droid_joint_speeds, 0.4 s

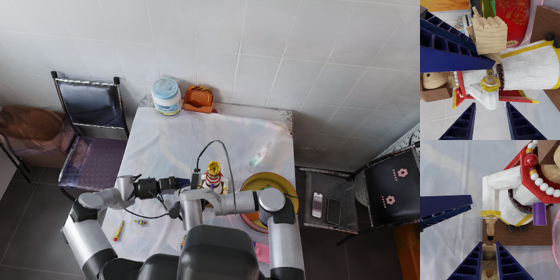R joints -90 -18 80 -99 -49 87 12, 381 68 151, 53 2 -85, 4 -100 0, 18. L joints -60 59 -99 -69 -145 56 -27, 427 99 151, 26 -95 -19, 1 20 -98, 37. Camera 28 0 1264, 49 3 -87, 11 -99 2

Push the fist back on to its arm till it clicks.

[0.00, 0.00, 0.00, 0.00, 0.00, 0.00, 0.00, 1.00, 0.00, -0.08, 0.02, 0.02, 0.02, -0.06, 0.02, 0.63]
